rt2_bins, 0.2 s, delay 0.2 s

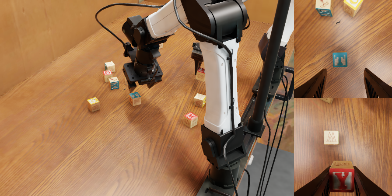R 192 -112 76, 8 39 -92, 100 0 9, 29. L 337 40 70, 30 -25 -92, -63 -77 0, 58. Camera -114 841 673, 38 -72 -57, -88 -47 0

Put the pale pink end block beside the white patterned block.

0 129 128 128 128 128 128 225 128 128 129 127 128 129 104
